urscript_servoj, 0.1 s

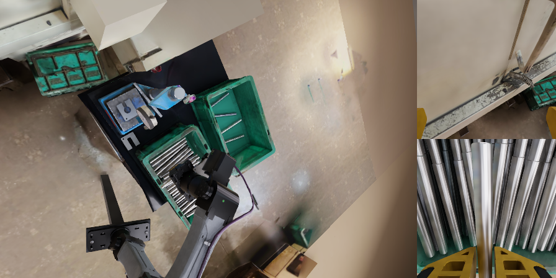R joints -31 96 89 -86 -2 26, 249 -452 168, -4 5 -100, -83 -55 0, 10. L joints 19 52 64 -47 15 10, 274 361 302, 84 2 -55, 2 -100 -1, 93. Camera 447 -201 852, -12 -45 -88, 5 -89 45
servoj([-0.5340, 1.6783, 1.5510, -1.4976, -0.0279, 0.4483]) # right
rq_move(228) # right
servoj([0.3338, 0.9030, 1.1220, -0.8196, 0.2579, 0.1821]) # left
rq_move(0) # left

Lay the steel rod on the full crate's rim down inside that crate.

servoj([-0.5053, 1.7472, 1.6452, -1.5123, -0.0170, 0.4813]) # right
rq_move(255) # right
